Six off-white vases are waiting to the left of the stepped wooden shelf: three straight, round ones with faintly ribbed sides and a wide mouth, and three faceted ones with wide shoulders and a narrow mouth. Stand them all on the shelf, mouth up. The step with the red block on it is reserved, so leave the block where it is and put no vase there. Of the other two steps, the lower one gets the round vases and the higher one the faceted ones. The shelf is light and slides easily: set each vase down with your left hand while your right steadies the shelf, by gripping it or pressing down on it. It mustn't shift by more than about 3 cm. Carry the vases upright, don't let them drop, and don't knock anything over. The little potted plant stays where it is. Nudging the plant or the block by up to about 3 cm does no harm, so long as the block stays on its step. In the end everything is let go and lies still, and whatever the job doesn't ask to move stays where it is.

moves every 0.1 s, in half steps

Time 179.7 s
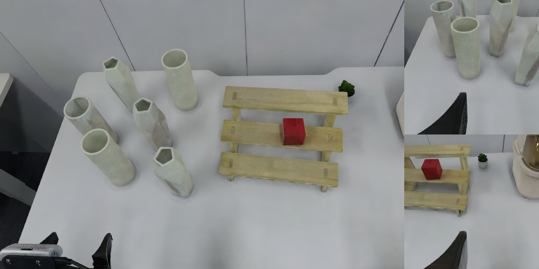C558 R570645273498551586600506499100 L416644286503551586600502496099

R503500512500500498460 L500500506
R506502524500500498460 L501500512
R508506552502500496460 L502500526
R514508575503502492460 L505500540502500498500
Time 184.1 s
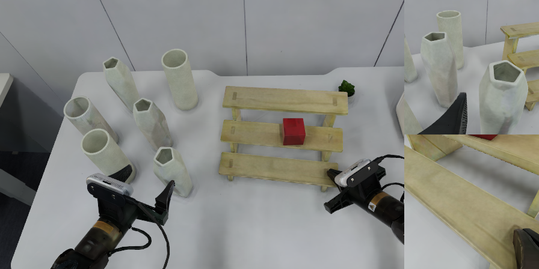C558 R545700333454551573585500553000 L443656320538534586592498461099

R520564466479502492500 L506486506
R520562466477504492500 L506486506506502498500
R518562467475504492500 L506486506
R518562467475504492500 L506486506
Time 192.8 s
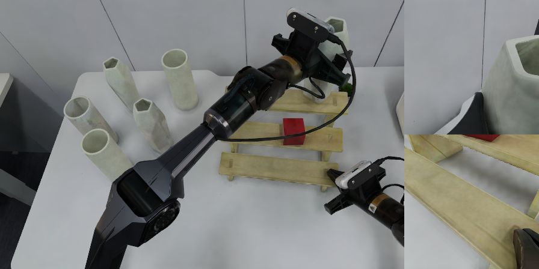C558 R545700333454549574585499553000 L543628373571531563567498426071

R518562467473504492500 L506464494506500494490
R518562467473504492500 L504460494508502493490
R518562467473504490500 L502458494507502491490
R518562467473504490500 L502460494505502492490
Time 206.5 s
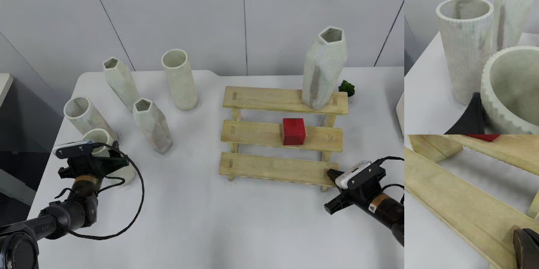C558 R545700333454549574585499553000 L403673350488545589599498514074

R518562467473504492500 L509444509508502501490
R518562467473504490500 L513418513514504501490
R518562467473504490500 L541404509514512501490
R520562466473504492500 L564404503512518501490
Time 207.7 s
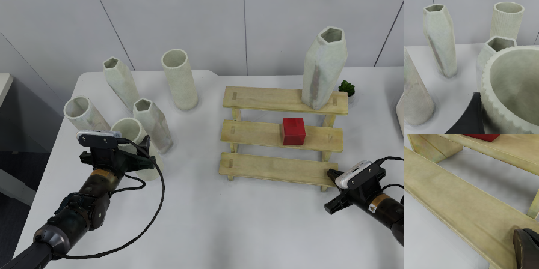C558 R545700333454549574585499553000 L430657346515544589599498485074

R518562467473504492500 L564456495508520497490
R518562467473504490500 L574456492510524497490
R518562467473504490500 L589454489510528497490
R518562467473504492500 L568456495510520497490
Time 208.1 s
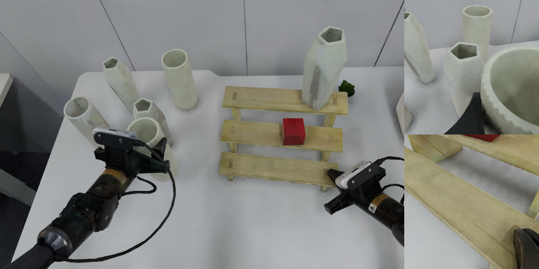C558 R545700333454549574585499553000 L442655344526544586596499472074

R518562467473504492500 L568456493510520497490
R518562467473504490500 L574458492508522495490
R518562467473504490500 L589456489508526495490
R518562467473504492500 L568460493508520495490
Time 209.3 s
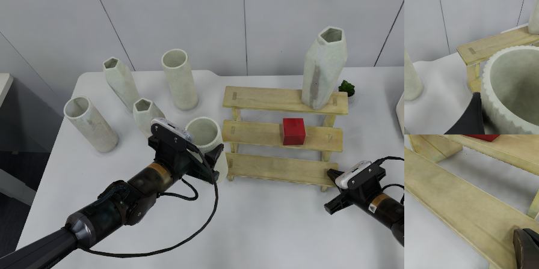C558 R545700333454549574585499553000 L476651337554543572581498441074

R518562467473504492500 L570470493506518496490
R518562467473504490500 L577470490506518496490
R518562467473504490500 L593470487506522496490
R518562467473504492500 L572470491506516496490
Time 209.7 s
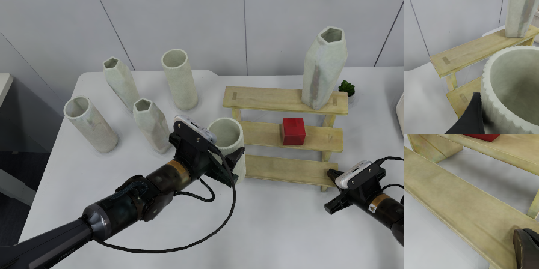C558 R545700333454549574585499553000 L487651336561543567574498433074

R518562467473504492500 L570470491506514494490
R518562467473504490500 L577472488506516494490
R518562467473504490500 L593470485506520494490
R520562466473504492500 L569470489506514494490
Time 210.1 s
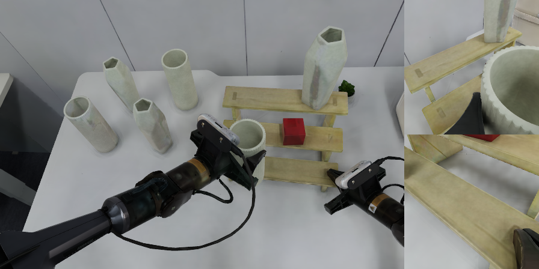C558 R545700333454549574585499553000 L498651334566543561568498427074

R518562467473504492500 L571468489506514494490
R518562467473504490500 L579468488506514494490
R518562467473504490500 L593468485506516494490
R518562467473504492500 L569470489506512494490
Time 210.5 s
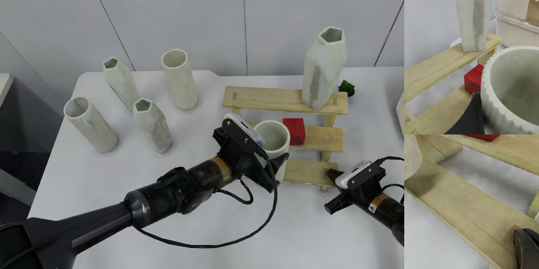C558 R545700333454549574585499553000 L510651332571543556562498422074

R518562467473504492500 L570468493504512494490
R518562467473504490500 L578468498504512494490
R518562467473504490500 L588464499504512494490
R518562467473504492500 L570466497506510494490
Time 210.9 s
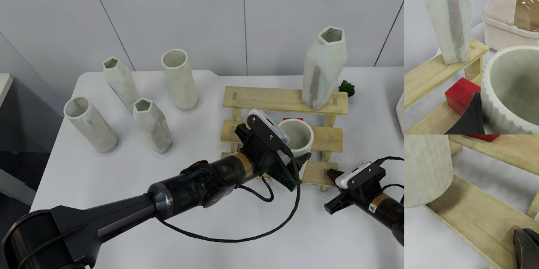C558 R545700333454549574585499553000 L521652332574543552558498418074

R518562467473504492500 L558466500506506494490
R518562467473504490500 L550468504503504492490
R518562467473504490500 L549468506504504494490
R518562467473504492500 L542466505503504492490
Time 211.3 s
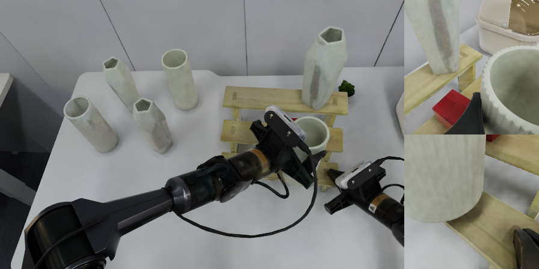C558 R545700333454549574585499553000 L528652333575543550556498417074

R518562467473504492500 L538466503503504492490
R518562467473504490500 L532464502505504492490
R518562467473504490500 L526464500506504494490
R518562467473504492500 L522468498504502494490
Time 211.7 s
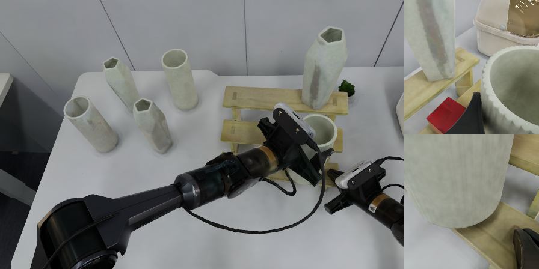C558 R545700333454549574585499553000 L532653334576543549555498417074

R518562467473504492500 L522472498504502494490
R520562466473504490500 L522474498505502492490
R518562467473504490500 L522474498505502492490
R518562467473504490500 L518468499505502492490
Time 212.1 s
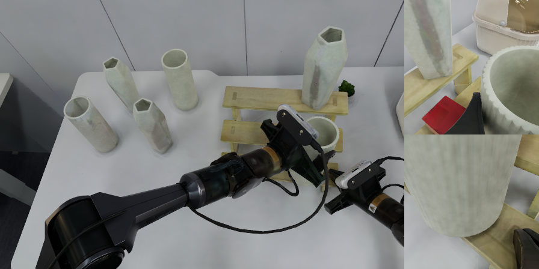C558 R545700333454549574585499553000 L533655334575545549555499417074

R518562467473504492500 L516458499505502490490
R518562467473504492500 L514454499505502490490
R518562467473504490500 L514454499505502490490
R518562467473504490500 L512456499507502489490
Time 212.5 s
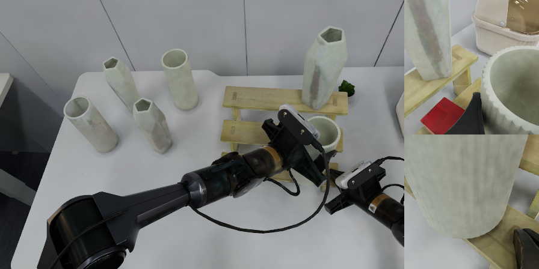C558 R545700333454549574585499553000 L534655334575544549555498416074

R518562467473504492500 L512458497505502490490
R520562466473504492500 L510458497505502490490
R518562467473504490500 L510460499505500490490
R518562467473504490500 L510458499505500492490
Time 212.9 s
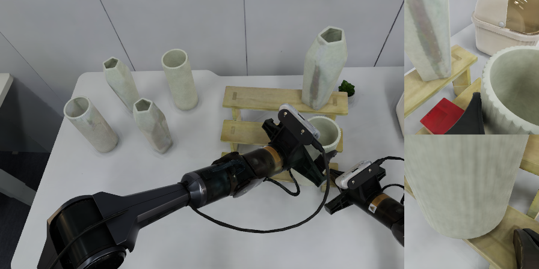C558 R545700333454549574585499553000 L534655334575544549555498416074

R518562467473504490500 L510458499507502491490
R518562467473504492500 L512460497505502490490
R518562467473504492500 L512460497505502490490
R518562467473504490500 L512458497505502490490
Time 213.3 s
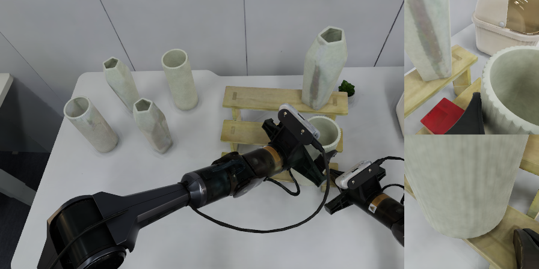C558 R545700333454549574585499553000 L534655334575544548555498416074

R518562467473504490500 L510458497505502490490
R518562467473504492500 L510460499505500490490
R518562467473504492500 L510458499505500490490
R518562467473504490500 L510458499507502491490
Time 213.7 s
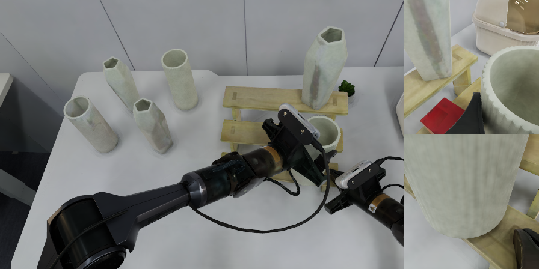C558 R545700333454549574585499553000 L534655334575544549555498416074

R518562467473504490500 L510458497505502490490
R518562467473504490500 L512458497505502492490
R518562467473504492500 L512460497505502490490
R518562467473504492500 L510458499505500490490
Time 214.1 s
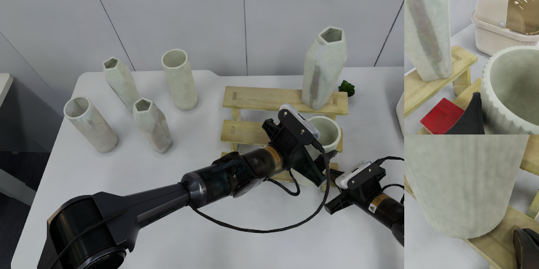C558 R545700333454549574585499553000 L534655334575544548555498416074

R518562467473504490500 L510460499505500492490
R518562467473504490500 L510460499507502491490
R518562467473504490500 L510460497505502492490
R518562467473504492500 L512460497505502490490
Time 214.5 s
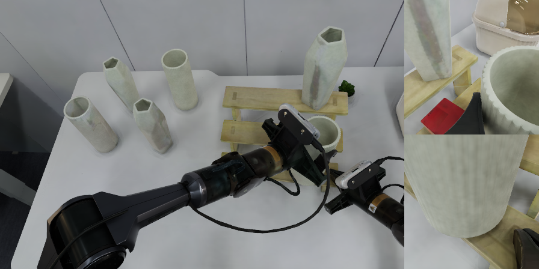C558 R545700333454549574585499553000 L534655334575544549555498416074

R518562467473504492500 L512460497505502490490
R520562466473504490500 L510458497505502490490
R518562467473504490500 L510460497505502490490
R518562467473504492500 L510460499505500490490
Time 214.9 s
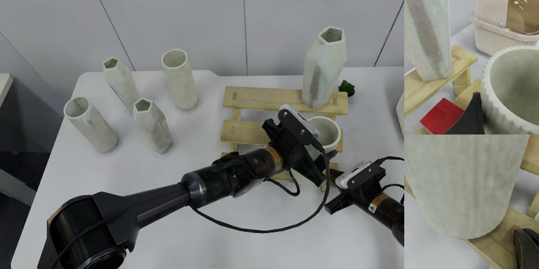C558 R545700333454549574585499553000 L534655334575544548555498416074

R518562467473504492500 L510458499505500490490
R518562467473504490500 L510458499507502491490
R518562467473504490500 L510458497505502492490
R518562467473504492500 L510460497505502492490
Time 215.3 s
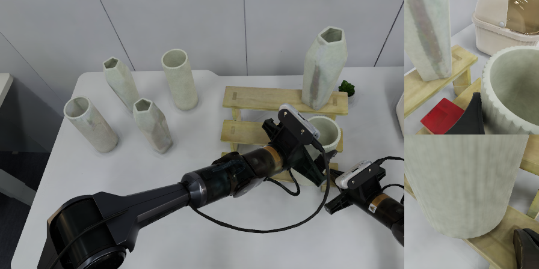C558 R545700333454549574585499553000 L534655334575544548555498416074

R518562467473504492500 L510460499505502490490
R518562467473504490500 L510460499505500490490
R518562467473504490500 L510458499505500490490
R518562467473504492500 L510458499505500492490
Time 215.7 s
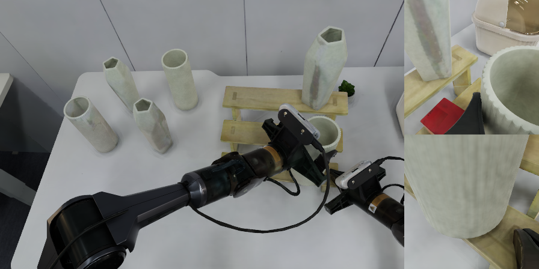C558 R545700333454549574585499553000 L534655334575544549555498416074

R518562467473504492500 L508466495505500490490
R518562467473504490500 L508474493507502487490
R518562467473504490500 L508484493507502487490
R520562466473504490500 L508492493505502488490
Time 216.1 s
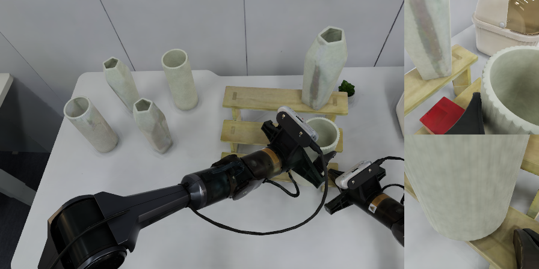C558 R545700333454549574585499553000 L533657334576543549555498417074

R518562467473504492500 L508496493505502490490
R518562467473504492500 L508496495505502492490
R518562467473504490500 L508490497505500492490
R518562467473504490500 L508484497505500492490
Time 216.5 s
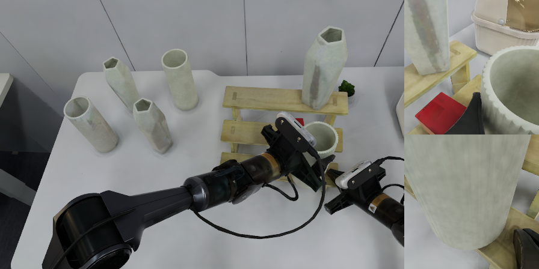C558 R545700333454549574585499553000 L533659334577541549555498416074

R518562467473504492500 L508484497504500494526
R518562467473504492500 L508486495504502494526
R520562466473504490500 L508486495502502494522
R518562467473504490500 L506488494
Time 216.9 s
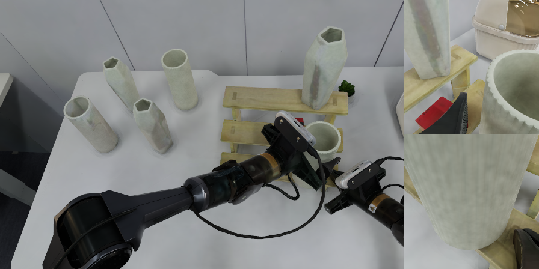C558 R545700333454549574585499553000 L534658334577539550555497417099

R518562467473504492500 L504492494
R518562467473504492500 L504494496
R518562467473504490500 L504494496
R518562467473504490500 L491492491500500502500
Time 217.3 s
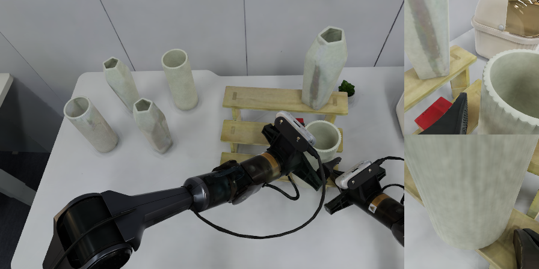C558 R545700333454549574585499553000 L534658334578539550555497416099

R518562467473504492500 L481488485
R518562467473504492500 L456484473498500506500
R518562467473504490500 L433478467497498508500
R518562467473504490500 L442480474496498506500
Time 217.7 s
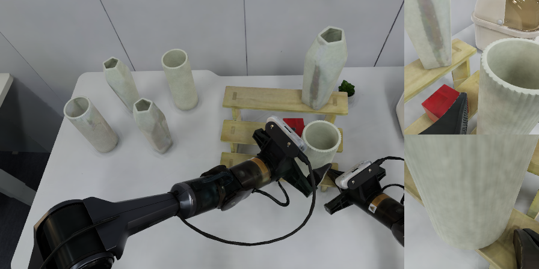C558 R545700333454549574585499553000 L528657330577541549555498416099

R518562467473504492500 L435486485498494504500
R518562467473504492500 L423490496498490502500
R518562467473504490500 L410492499500488502500
R518562467473504490500 L434488501500492500500
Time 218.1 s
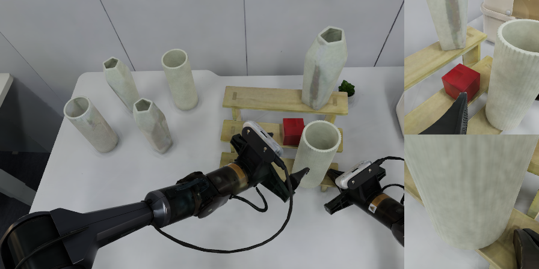C558 R545700333454549574585499553000 L515657329573544552559498419099

R518562467473504492500 L436484509502490498500
R518562467473504492500 L431484519502486496500
R518562467473504490500 L418484524502482496500
R518562467473504490500 L435486519502486496500
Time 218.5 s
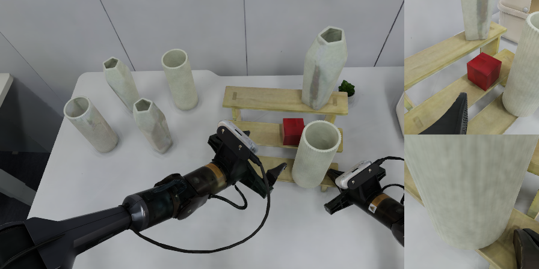C558 R545700333454549574585499553000 L504656332569544558565498424099

R518562467473504492500 L435486519502484498500
R518562467473504492500 L429488521502482498500
R518562467473504490500 L420488524502480498500
R518562467473504490500 L435488521502484496500
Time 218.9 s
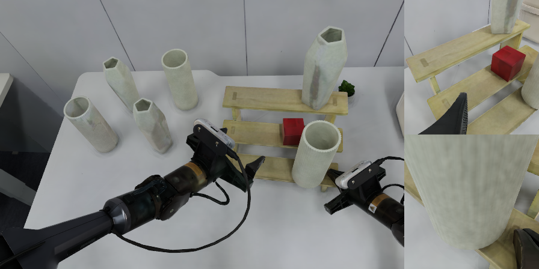C558 R545700333454549574585499553000 L492656335563544564572498431099

R518562467473504492500 L435488521502484496500
R518562467473504492500 L430488523502482496500
R518562467473504490500 L420490526504478498500
R518562467473504490500 L437490519504482498500
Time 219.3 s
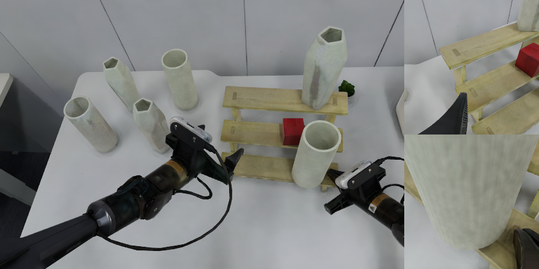C558 R545700333454549574585499553000 L481656339556544570579498438099

R518562467473504492500 L435490519504482498500
R518562467473504492500 L428490523502480498500
R520562466473504490500 L416490528502476498500
R518562467473504490500 L435490521502482498500
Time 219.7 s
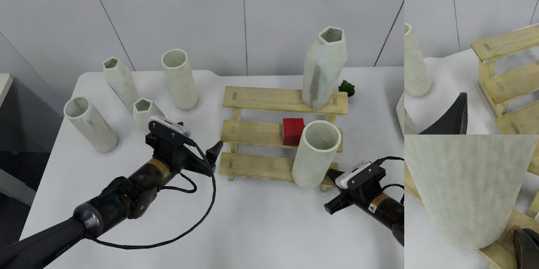C558 R545700333454549574585499553000 L471655343549543576585498447099

R518562467473504492500 L437492519502482498500
R518562467473504492500 L429492521502480498500
R518562467473504490500 L420492524502476498500
R518562467473504490500 L437490519504480498500
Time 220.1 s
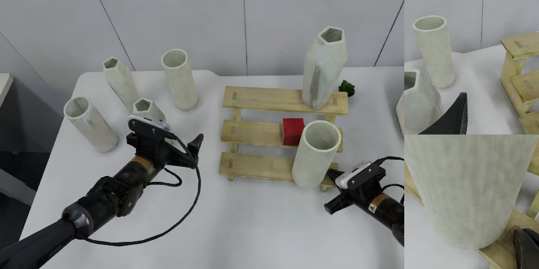C558 R545700333454549574585499553000 L458656348538543582591498459099

R518562467473504492500 L437490519504480498500
R518562467473504492500 L429490521504478500500
R520562466473504490500 L420490526502476500500
R518562467473504490500 L435492519502480500500
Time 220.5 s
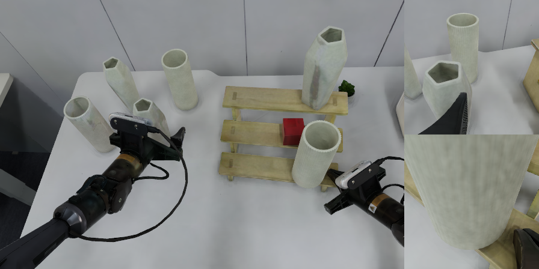C558 R545700333454549574585499553000 L446656352528543586595499470099

R518562467473504492500 L443492516502482498500
R518562467473504492500 L451490514502486500500
R518562467473504490500 L455490513502486498500
R518562467473504490500 L461490513502488498500
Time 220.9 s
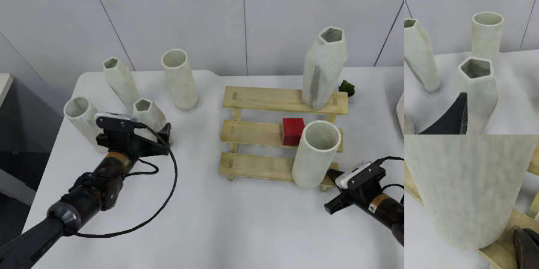C558 R545700333454549574585499553000 L438656354520543588598498478099

R518562467473504492500 L469490510502490498500
R518562467473504492500 L477490510502492500500
R520562466473504490500 L484490507
R518562467473504490500 L487490509
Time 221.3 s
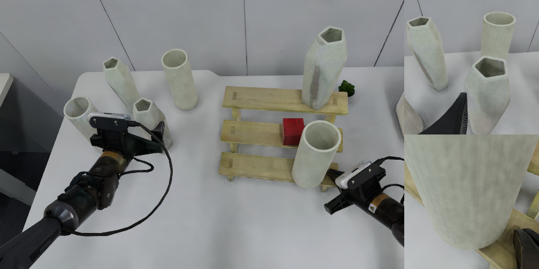C558 R545700333454549574585499553000 L435656355517543589598498482099

R518562467473504492500 L485492509502496500500
R518562467473504492500 L483492509502494500500
R518562467473504490500 L483492509502494498500
R518562467473504490500 L487490509
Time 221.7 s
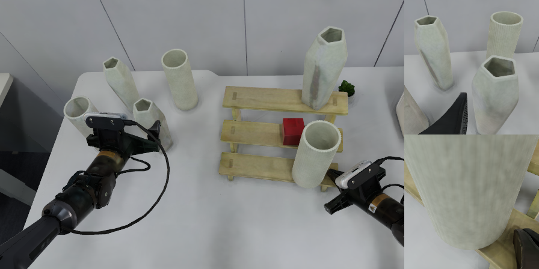C558 R545700333454549574585499553000 L432656355515543589599498485099

R518562467473504492500 L493490509
R518562467473504492500 L498490506
R518562467473504490500 L500490506
R518562467473504490500 L500490506
R518562467473504490500 L500490506
R518562467473504492500 L500490506
R518562467473504492500 L500488506
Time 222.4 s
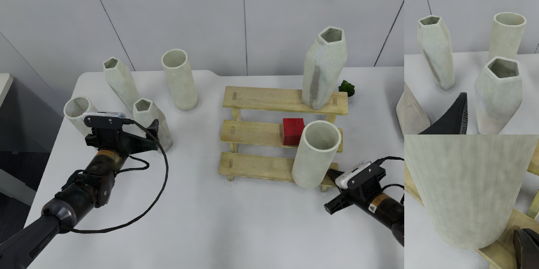C558 R545700333454549574585499553000 L431656356514543589599498485099

R518562467473504490500 L500490504
R520562466473504490500 L500494502
R518562467473504492500
R518562467473504492500
R518562467473504490500 L500492504
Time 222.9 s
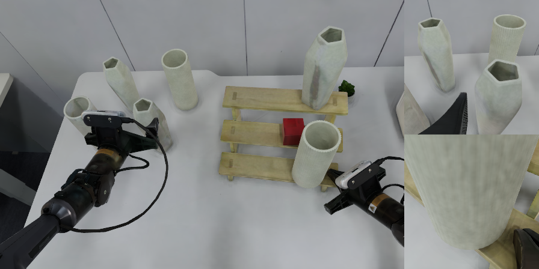C558 R545700333454549574585499553000 L431655356514542590599498485099

R518562467473504492500 L500486506
R518562467473504492500 L501492516
R518562467473504490500 L504504524
R520562466473504490500 L505532534
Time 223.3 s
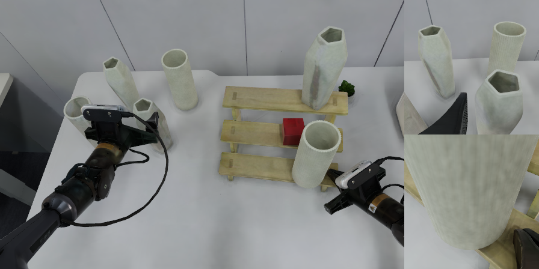C558 R545700333454549574585499553000 L432654360514541590599498485099

R518562467473504492500 L505554542
R518562467473504492500 L507566546
R518562467473504490500 L506568548500500502500
R518562467473504490500 L503552540
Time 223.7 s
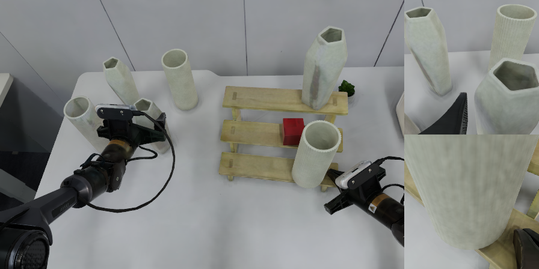C558 R545700333454549574585499553000 L433665366515544589599498485099

R518562467473504492500 L503546536
R518562467473504492500 L503544536
R518562467473504490500 L502534532
R518562467473504490500 L502522524
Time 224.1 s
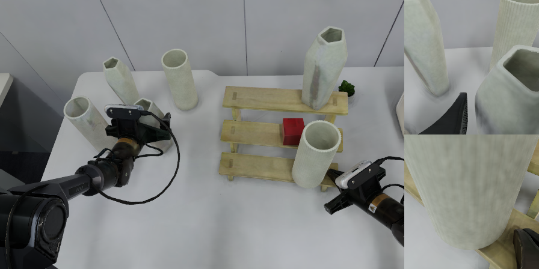C558 R545700333454549574585499553000 L434673372515544589599498485099

R518562467473504490500 L499508514
R518562467473504492500 L498500506
R518562467473504492500 L498498502500498500460
R520562466473504490500 L498498502500498500460
